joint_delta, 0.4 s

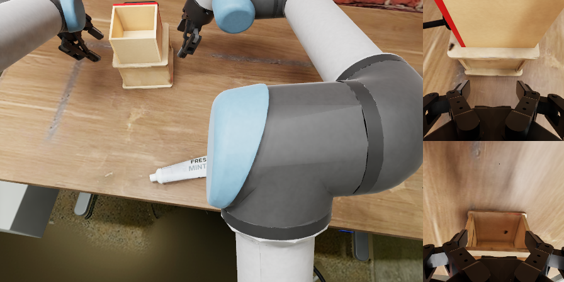R joints -167 -42 63 -112 -63 92, 711 169 104, -9 45 -89, -98 -20 -1, 85. L joints -168 -54 87 -122 -123 91, 663 391 103, 11 -53 -84, -98 -20 0, 68. Camera 143 -2 745, 41 7 -91, 15 -99 -1

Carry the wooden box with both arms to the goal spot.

R507507505484500507483 L487507512473500485501
